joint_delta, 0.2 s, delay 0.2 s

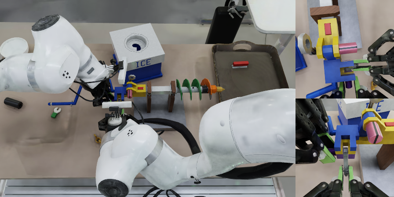R joints 16 14 51 -130 -90 122 129, 378 72 94, 83 3 -55, 3 -100 0, 12. L joints -33 -9 2 -136 -24 132 74, 407 105 130, -5 -33 -94, -100 -2 6, 18. Camera -13 -7 858, 51 -2 -86, -1 -100 2

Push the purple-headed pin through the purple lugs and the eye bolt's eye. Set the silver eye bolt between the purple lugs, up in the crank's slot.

R499500500498501500501489 L502498502500502497503504
